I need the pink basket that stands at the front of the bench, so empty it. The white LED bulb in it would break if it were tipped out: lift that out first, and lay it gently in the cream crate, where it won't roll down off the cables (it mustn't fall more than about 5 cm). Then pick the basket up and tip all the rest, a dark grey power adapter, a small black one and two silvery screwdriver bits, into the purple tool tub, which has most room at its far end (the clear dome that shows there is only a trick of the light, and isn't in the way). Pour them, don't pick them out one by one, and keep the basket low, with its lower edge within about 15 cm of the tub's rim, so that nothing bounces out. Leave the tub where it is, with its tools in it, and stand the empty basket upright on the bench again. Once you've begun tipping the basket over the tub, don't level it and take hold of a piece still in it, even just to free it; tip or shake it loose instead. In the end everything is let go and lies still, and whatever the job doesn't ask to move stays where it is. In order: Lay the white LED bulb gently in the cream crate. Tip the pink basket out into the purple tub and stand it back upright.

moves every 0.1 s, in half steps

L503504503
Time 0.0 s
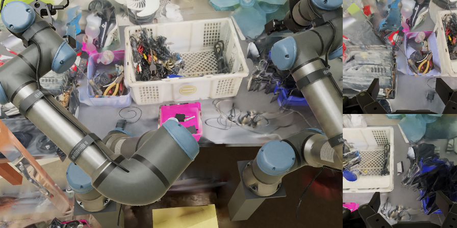C558 R599694457495587550599500511088 L405697438494587549600501510088

L514514511498500496500
L530530521494502492500
L550546531490502487500
L570560540487504485500
L591574543483504483500
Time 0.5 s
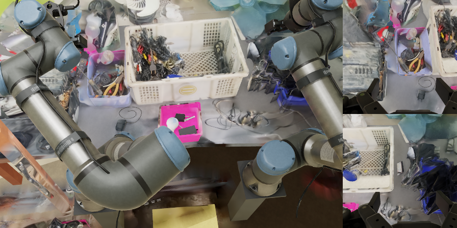C558 R599694457495587550599500511088 L416706444502590543599494508088

L610588542480504483500
L629598535477504486500
L646608527476504488500
L662614514473504491500
L671618498472504495500
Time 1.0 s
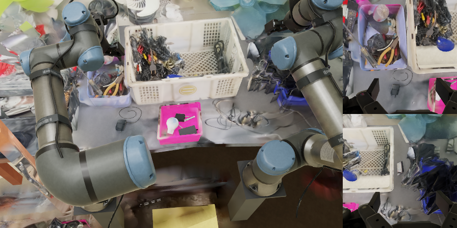C558 R599694457495587550599500511088 L447729450513596525599485507088

L674618478473504499500
L673620458476504505500
L667618441479504508500
L655610427480504512500
L637602418483504512500
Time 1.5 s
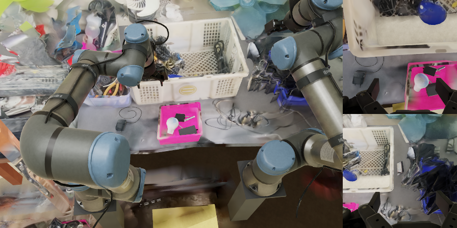C558 R599694457495587550599500511088 L482753441510599508599490506088

L617592415486502512500
L597580419490502510500
L575564428493502510500
L553546442496502510500
L530528465497502506500
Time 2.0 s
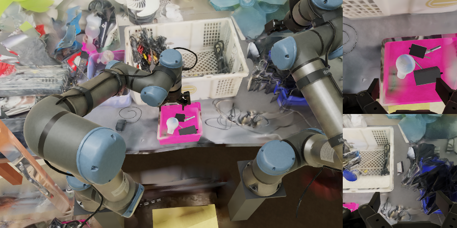C558 R599694457495587550599500511088 L504771422501600500600499504088

L514512486
L503504497
hold
hold
hold
L500512500500502506485
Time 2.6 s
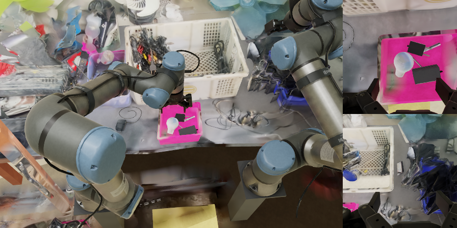C558 R599694457495587550599500511088 L505772421500600500600500504087

L499520501500504511485
L497528503502504516486
L499524504502504516500
L499526504500506514500
L499524504499506516500
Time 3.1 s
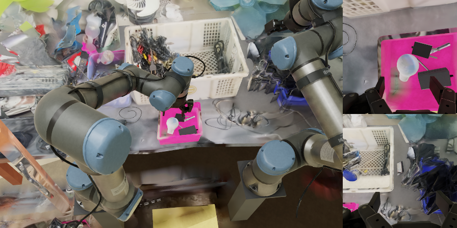C558 R599694457495587550599500511088 L504778422489599500599511500073

L499526504500506514500
L499526504502506516500
L499526504502506516500
L499526504500504514500
L499524504500504511500
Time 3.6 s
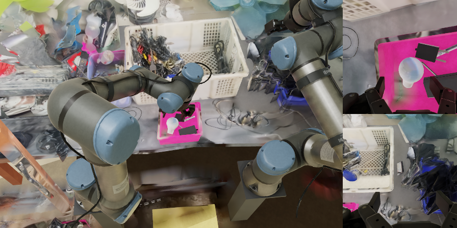C558 R599694457495587550599500511088 L504784422477597501597523496073

L499526504500504511500
L500524503500504508500
L500526503500502506500
L500526503
L500528500
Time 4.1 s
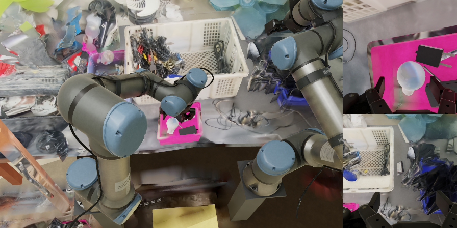C558 R599694457495587550599500511088 L504790423473596501596527494073

L500528500
L500528500
L500526500
L500522500
L500516500
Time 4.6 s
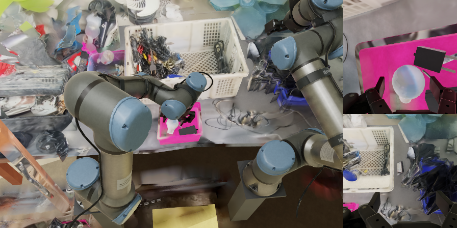C558 R599694457495587550599500511088 L504796423473596501596527494073

L500514500
L499508499500500500460
L499506499500500500460
L500502500500500500460
L501500501500500500460
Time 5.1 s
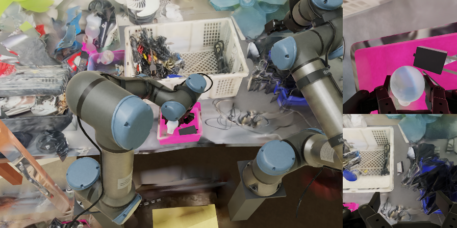C558 R599694457495587550599500511088 L504797423473596501596527494053

L500500500500500500460
L500500500500500500460
L500500500500500500460
hold
L500486500
L500472500
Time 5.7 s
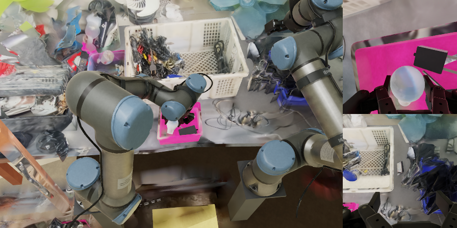C558 R599694457495587550599500511088 L503796422472596501596528494053

L501426501
L502390504
L506368511501496499490
L510374518503492497490
L521388539504482496490
